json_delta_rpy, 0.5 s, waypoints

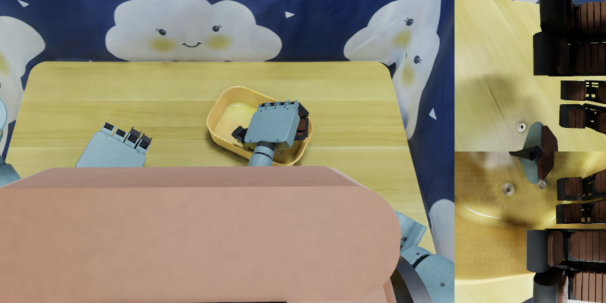R 466 -160 20, -7 -42 -90, -76 61 -23, 19, tips -72 -79 102, -72 -107 109, -50 -117 107, -14 -82 62, 5 -92 54. L 359 185 83, 16 30 -94, 99 -2 16, 20, tips -72 82 100, -70 108 105, -48 121 106, -12 82 60, 8 91 52. Camera 8 -14 846, 44 -2 -90, -1 -100 1

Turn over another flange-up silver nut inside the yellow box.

{"right": {"position": {"x": -3.6, "y": -4.5, "z": -1.1}, "rotation": {"roll": -0.3, "pitch": 0.1, "yaw": -0.2}, "thumb": {"thumb_x": 1.0, "thumb_y": 0.0, "thumb_z": -0.4}, "middle": {"middle_x": 0.6, "middle_y": 1.5, "middle_z": -0.8}, "ring": {"ring_x": 0.0, "ring_y": 0.4, "ring_z": -0.8}, "little": {"little_x": 0.0, "little_y": 0.3, "little_z": -0.8}}, "left": {"position": {"x": -0.3, "y": -0.5, "z": 0.3}, "rotation": {"roll": 0.1, "pitch": 0.0, "yaw": 0.2}, "grip": 0.15, "thumb": {"thumb_x": 0.3, "thumb_y": 0.4, "thumb_z": -0.5}, "index": {"index_x": 0.1, "index_y": -0.2, "index_z": -0.1}, "middle": {"middle_x": 0.1, "middle_y": -0.2, "middle_z": -0.1}, "ring": {"ring_x": 0.0, "ring_y": 0.6, "ring_z": 1.3}, "little": {"little_x": 0.0, "little_y": 0.3, "little_z": 1.0}}}
